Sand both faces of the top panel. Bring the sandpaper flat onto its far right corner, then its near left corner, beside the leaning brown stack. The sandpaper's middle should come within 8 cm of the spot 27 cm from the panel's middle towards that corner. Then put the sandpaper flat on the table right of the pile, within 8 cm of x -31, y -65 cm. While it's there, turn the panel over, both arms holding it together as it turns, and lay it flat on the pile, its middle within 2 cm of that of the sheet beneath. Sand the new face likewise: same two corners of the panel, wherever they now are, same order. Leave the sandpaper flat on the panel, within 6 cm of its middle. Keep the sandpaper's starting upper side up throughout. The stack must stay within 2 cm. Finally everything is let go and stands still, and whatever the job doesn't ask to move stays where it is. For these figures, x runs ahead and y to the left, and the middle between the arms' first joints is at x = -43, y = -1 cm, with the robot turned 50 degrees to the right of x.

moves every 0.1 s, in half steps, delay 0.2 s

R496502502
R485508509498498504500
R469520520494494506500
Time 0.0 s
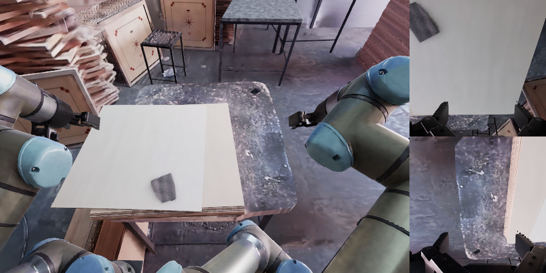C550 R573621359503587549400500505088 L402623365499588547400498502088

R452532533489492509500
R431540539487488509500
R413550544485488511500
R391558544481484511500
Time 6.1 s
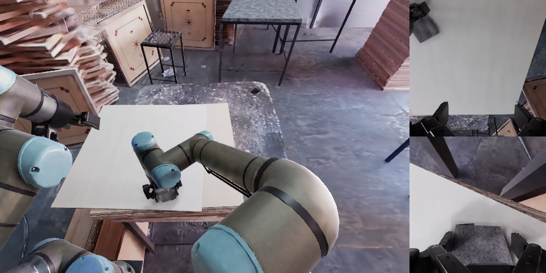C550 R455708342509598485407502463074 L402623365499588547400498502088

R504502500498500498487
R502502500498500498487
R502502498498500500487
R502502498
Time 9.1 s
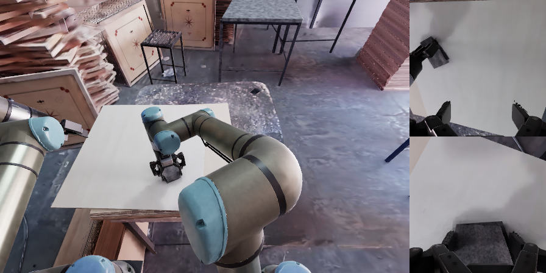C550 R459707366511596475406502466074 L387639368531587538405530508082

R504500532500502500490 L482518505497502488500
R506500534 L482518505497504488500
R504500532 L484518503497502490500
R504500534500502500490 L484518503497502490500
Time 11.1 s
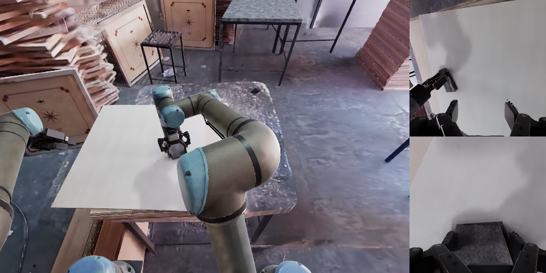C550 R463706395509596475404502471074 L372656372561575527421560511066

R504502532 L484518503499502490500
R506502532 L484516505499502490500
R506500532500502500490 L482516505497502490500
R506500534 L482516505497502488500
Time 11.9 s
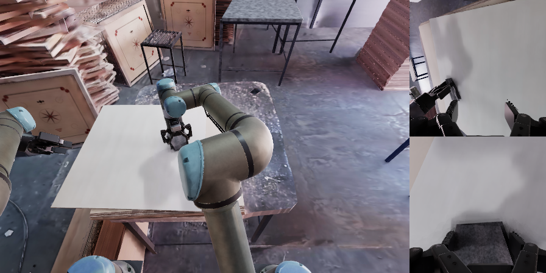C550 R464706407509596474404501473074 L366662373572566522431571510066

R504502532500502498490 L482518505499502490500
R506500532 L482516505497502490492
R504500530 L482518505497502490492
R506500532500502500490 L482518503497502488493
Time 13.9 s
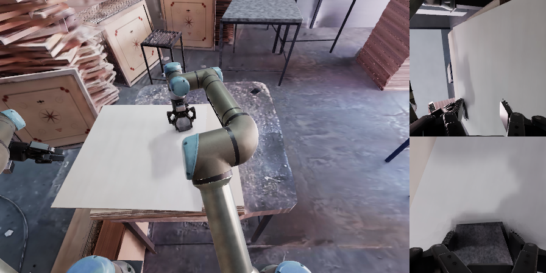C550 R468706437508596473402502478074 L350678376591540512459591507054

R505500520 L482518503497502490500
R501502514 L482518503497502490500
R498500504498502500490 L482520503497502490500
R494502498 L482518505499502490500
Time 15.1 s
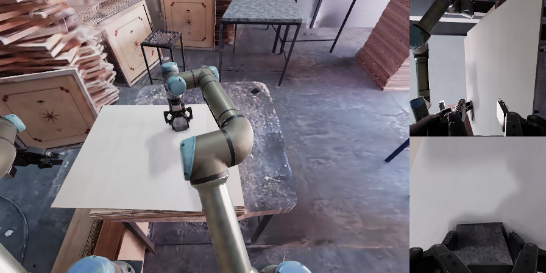C550 R463707436508596472402502481074 L340688378597522506478598503046

R475496480 L484516503499502492500
R475498478500502500490 L486514501499502492500
R473498478 L488514501499502492500
R475498478 L486514503497502492500
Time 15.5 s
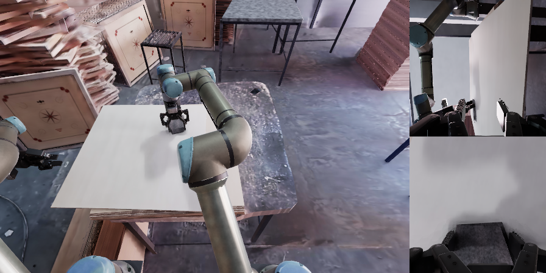C550 R458707431507596471402502482074 L337691379599515504485599502046

R473496478500502500490 L488514503499502492500
R475496478 L486512501498502494500
R473496478 L492508499
R475498478502502500490 L496504500
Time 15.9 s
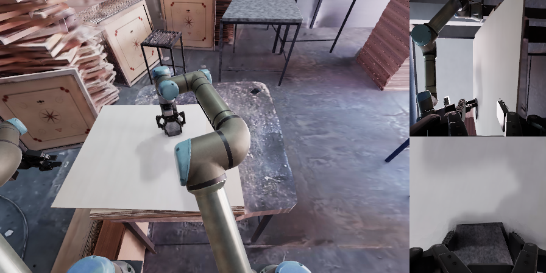C550 R454707427507595471401502484074 L335693379599510503490599501046

R475498478
R475498478500504500490
R473496478
R473496478
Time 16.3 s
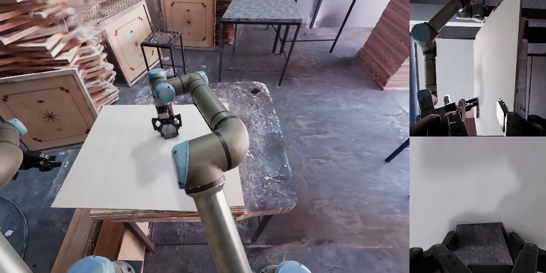C550 R449707423507596471401502485073 L335693379599510502490599501046

R475498478
R475498478502502502490
R475498478
R475496478
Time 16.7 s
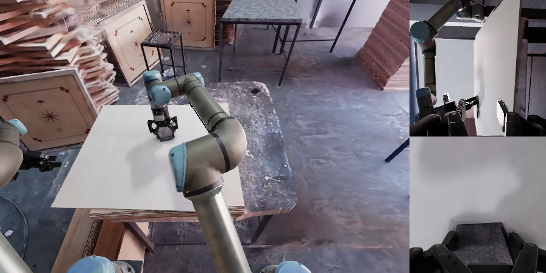C550 R445707419506595471401502486073 L335694379599510502490600501046

R475496478500502500490
R473496478
R473498478
R473498478500502500490
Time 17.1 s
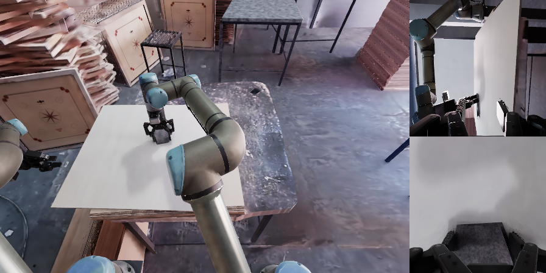C550 R441707415505596471401502487073 L335694379599510502490600501046

R475498478
R475498478
R475498478500502500490
R475496478
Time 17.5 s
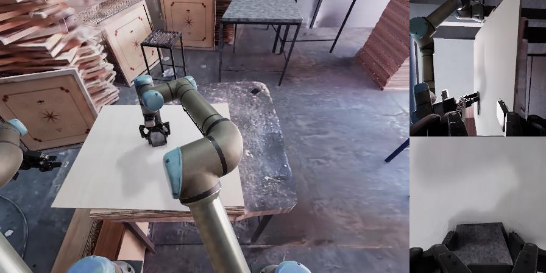C550 R436707411505595471401502488073 L335694379599510502490600501046

R475496478
R475496478500502500490
R473498478
R473498478
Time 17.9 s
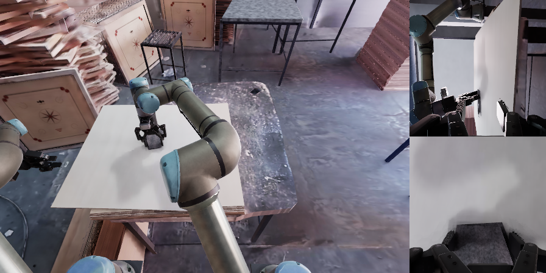C550 R432707407505595470401502489073 L335694379599510502490600501046

R473498478500502500490
R475498478
R475498478
R475498478502502500490
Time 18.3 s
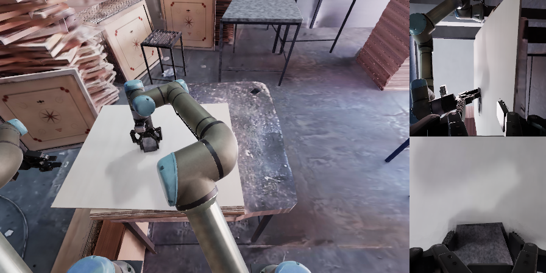C550 R427707403505595470400502491073 L335694379599510502490600501046

R475496478
R476496476500504500490
R475496478
R473498478
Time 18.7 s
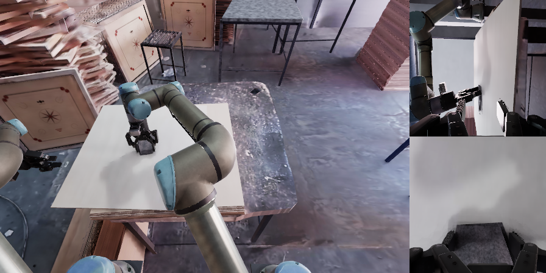C550 R423707399505595471400502492073 L335694379599510502490600501046

R473500478
R475502478500502500490
R475502478
R475500478
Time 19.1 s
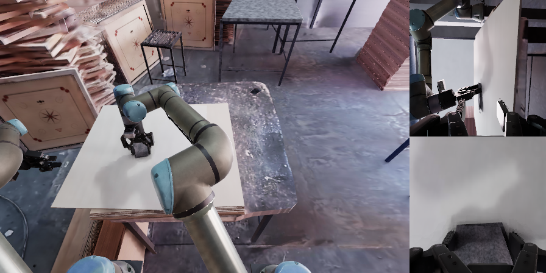C550 R418707395504595470400502493073 L335694379599510502490600501046

R474498476500502500490
R475500478
R475500478
R475500478500502502490
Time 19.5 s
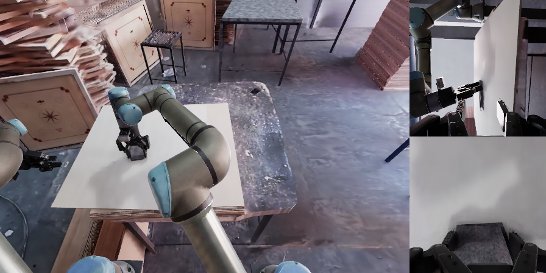C550 R414707391504595470400503494073 L335694379599510502490600501046

R473500478
R475500478
R473496478500502500490
R475500478
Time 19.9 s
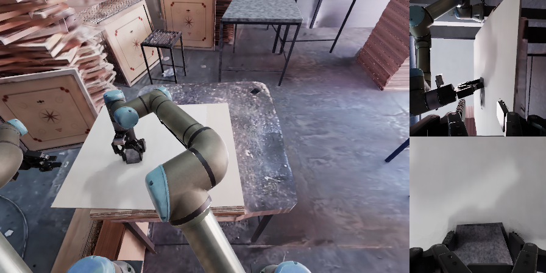C550 R410707387503595470400502495073 L335694379599510502490600501046

R473500478
R476502476500502500490
R473502478
R475502478
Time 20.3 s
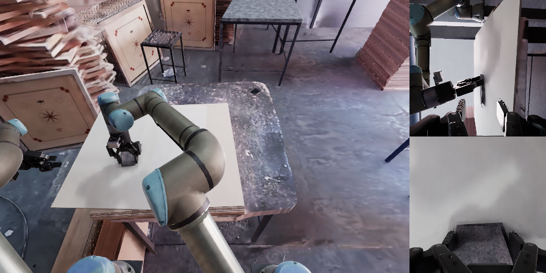C550 R405707383503595470400502496073 L335694379599510502490600501046

R475500478500502500490
R476500476
R475500478
R473500478500502500490
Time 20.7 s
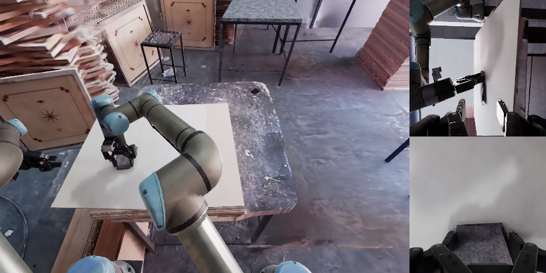C550 R401707379503595470400502498073 L335694379599510502490600501046

R475502478
R473502478
R475502478500502500490
R473500478
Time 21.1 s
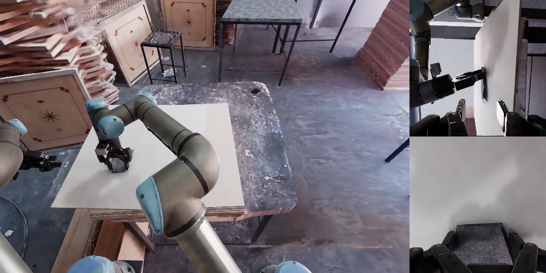C550 R397707375502595469400502499073 L335694379599510502490600501046

R476502476500504500490
R475502478
R475502478
R475500478
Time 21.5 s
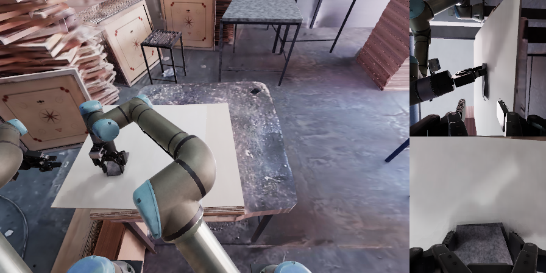C550 R392708371502595469400502501073 L335694379599510502490600501046

R476500476500502500490
R476500476
R473500478
R473502478500502500490
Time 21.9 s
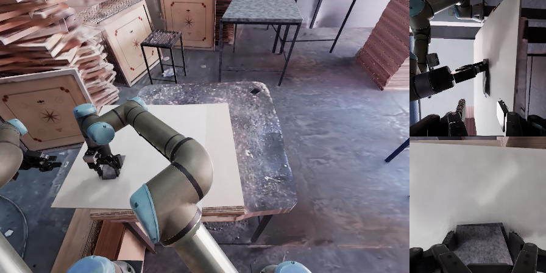C550 R388707367501595470400502502073 L335694379599510502490600501046

R475502478
R475502478
R475502478500502500490
R475502478
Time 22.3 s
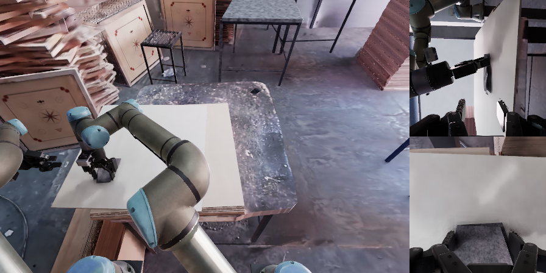C550 R383707363501595470400502502073 L335694379599510502490600501046

R475502478498504500490
R473500478
R474500476
R476500476
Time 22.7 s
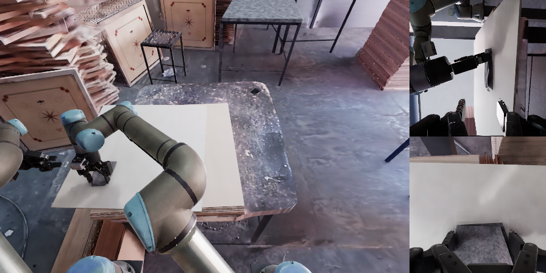C550 R379708359501595469400502504073 L335694379599510502490600501046

R479502478500502500490
R481502483
R487502489
R490502493
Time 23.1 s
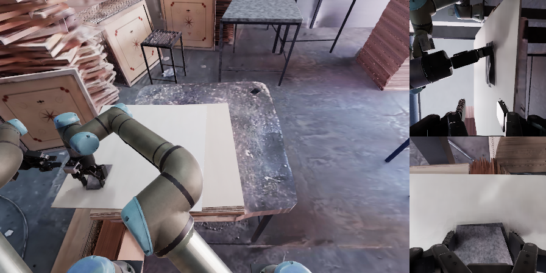C550 R376707356500595469400502505073 L335694379599510502490600501046

R494502496
R496498496
R498494498
R498488498
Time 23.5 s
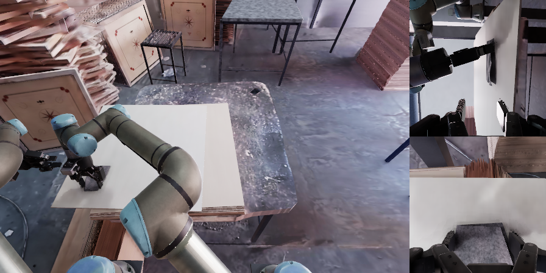C550 R374708354500595469400502505073 L335694379599510502490600501046

R498482500
R498482498
R500482500
R498484500
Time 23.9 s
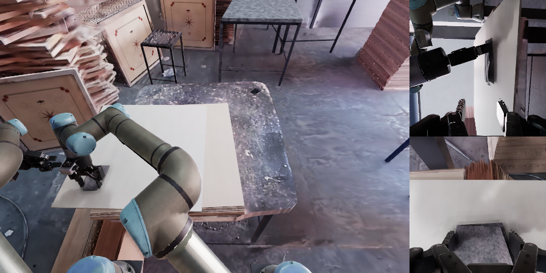C550 R374706354501595469400502505073 L335694379599510502490600501046

R498486500
R498486500
R500488500
R500486500
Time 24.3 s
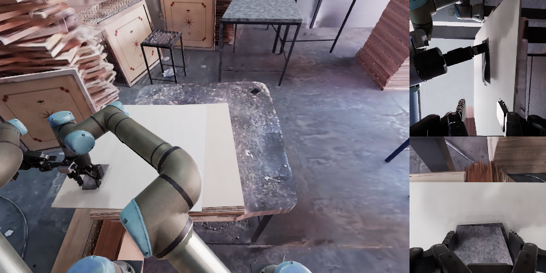C550 R374704354501595469400502505073 L335694379599510502490600501046

R498486500
R498486500
R498490500
R500492500
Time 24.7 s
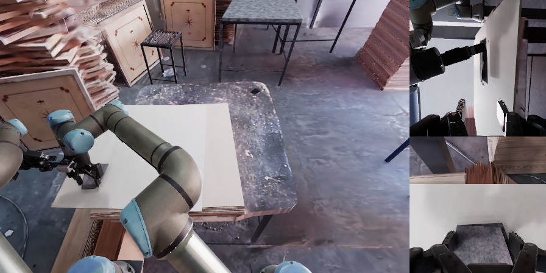C550 R374702354500595469400502505073 L335694379599510502490600501046

R500490500
R500490500
R498492500
R498492500
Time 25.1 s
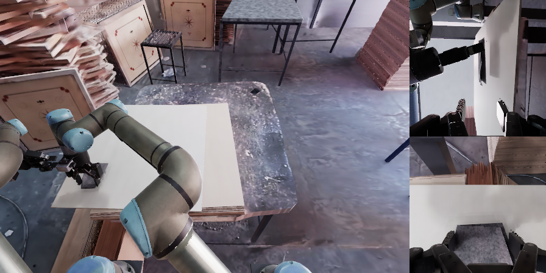C550 R374701354501595469400502505073 L335694379599510502490600501046

R498490500
R500492500
R500490500
R500492500
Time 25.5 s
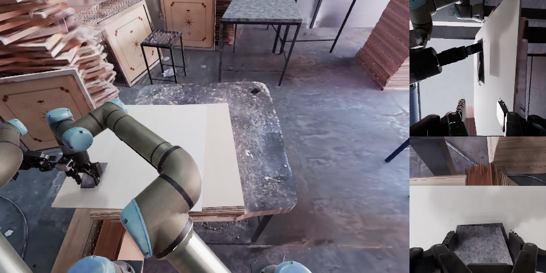C550 R374700354500595469400502505073 L335694379599510502490600501046

R498490500
R498490500
R500494500
hold
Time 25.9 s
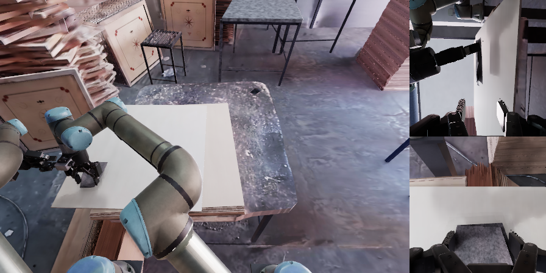C550 R374699354500595469400502505073 L335694379599510502490600501046

hold
hold
hold
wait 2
R509498515
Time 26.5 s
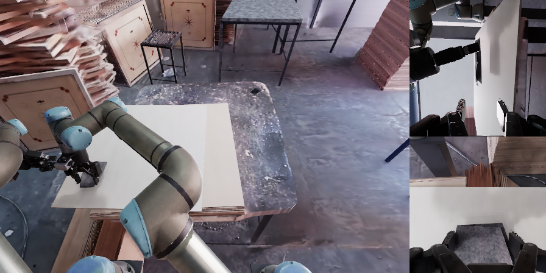C550 R374699354500595469400502505073 L335694379599510502490600501046

R542498553
R595496609
R651492659504502500490
R705490689
R758490701506502500490
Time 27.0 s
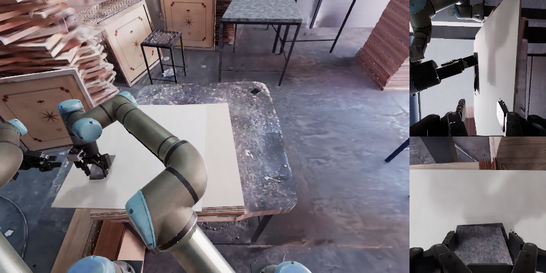C550 R385698367500595469400502505073 L335694379599510502490600501046

R679494627
R706494617
R762496617
R735496601
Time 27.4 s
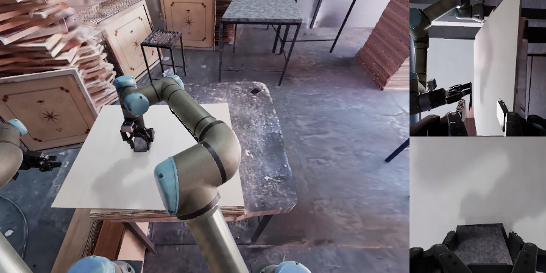C550 R424697398500596472400501506073 L335694379599510502490600501046

R742498569
R783500550
R750498542
R736500509
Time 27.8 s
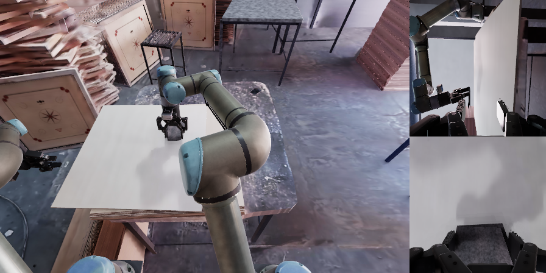C550 R468696414500596472400501506073 L335694379599510502490600501046

R758506482498498500490
R726504482
R695504462
R697506440496500500490
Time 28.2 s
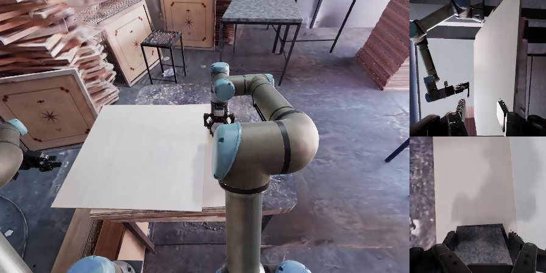C550 R517697415500596471400501506072 L335694379599510502490600501046

R743508411
R685508415494500502490
R632508427
R580506454
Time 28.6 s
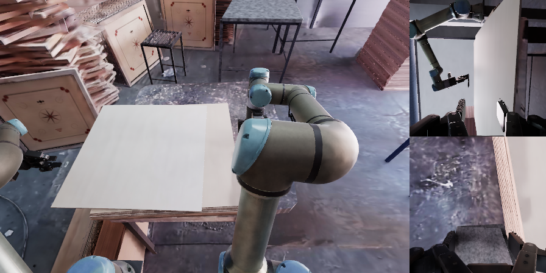C550 R558698402499595469400501506072 L335694379599510502490600501046

R534502478
R508500495
hold
hold
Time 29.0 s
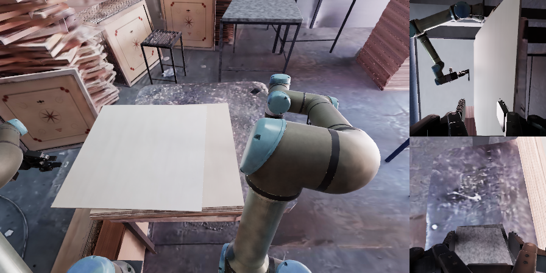C550 R568698396499595468400501506072 L335694379599510502490600501046

hold
R502534502
R502602504
R500662502
R498650496
R498580496
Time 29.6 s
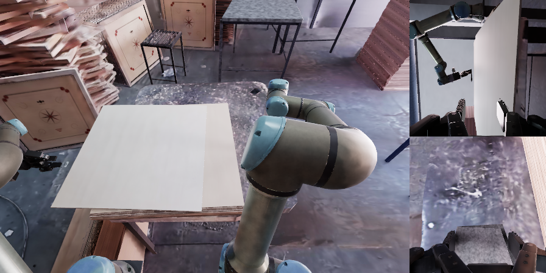C550 R568713396499595468400501506072 L335694379599510502490600501046

R500524498
hold
hold
hold
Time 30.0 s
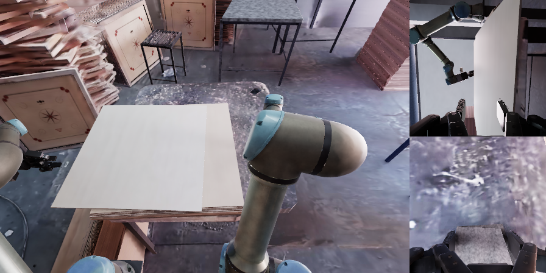C550 R568723396499595468400501506072 L335694379599510502490600501046

R500504500
R500506500
R500506500
R500506500
R500506500
R500506498
R500506498
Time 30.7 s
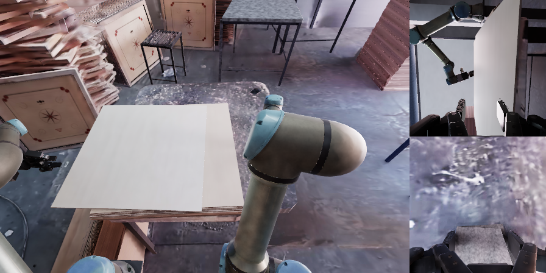C550 R568724396499595468400501506072 L335694379599510502490600501046

R500506500
R500506500
R500506500500500500514
R500506500500500500510
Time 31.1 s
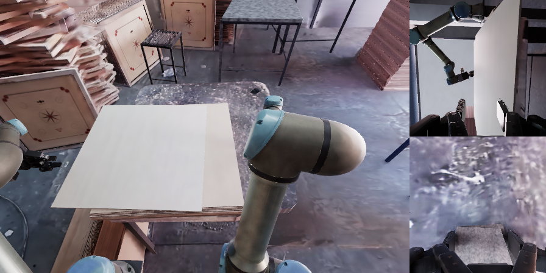C550 R568725396499595468400501506072 L335694379599510502490600501046

R500506500498500500510
R500504500498500500507
hold
R498500500500500500505
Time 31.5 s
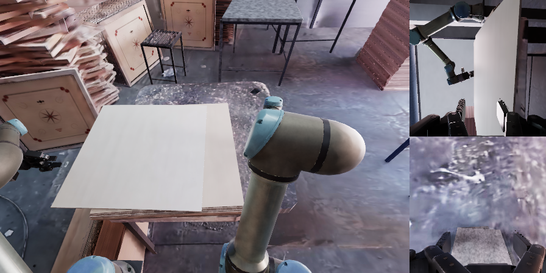C550 R568726396499595467400501506083 L335694379599510502490600501046

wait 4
R500494500 L500500504
R500490500 L500500506
R500478500 L501500514
R498470502502500502500 L501500520
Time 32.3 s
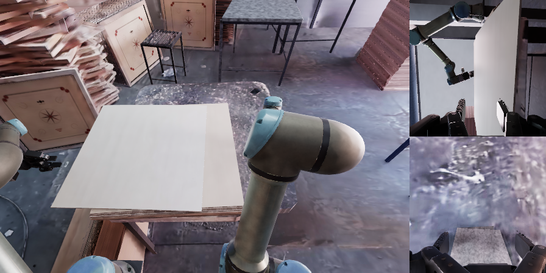C550 R568726395499594467400501506087 L334694380599510502490600501046

R498464504 L500500524
R498474504 L501500516
R493478508501500510494 L501500516
R485478509501500516494 L501500518
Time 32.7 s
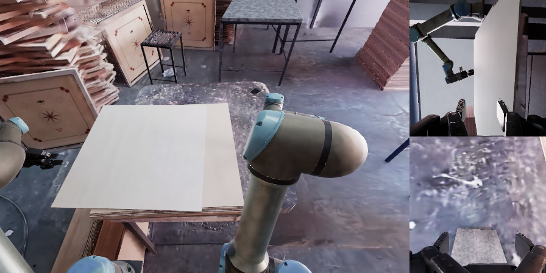C550 R567721396498595467400500506087 L335694383599510502490599501046

R483472513503500520494 L500500522
R485476511501500516500 L501502518
R485478511501500516494 L501502518
R483478513501500518494 L501500518
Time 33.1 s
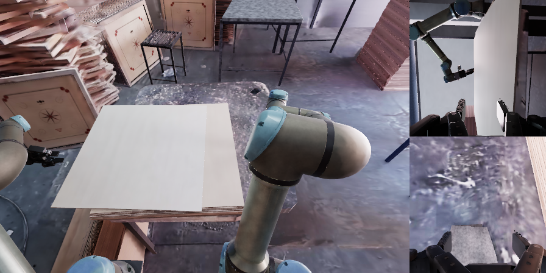C550 R564717398488594468401489506081 L335694386599510502490599501046

R481478513502500522494 L501500520
R483480511503500520500 L501500518
R481480511501500520500 L501500520
R481480513501500520500 L503500520
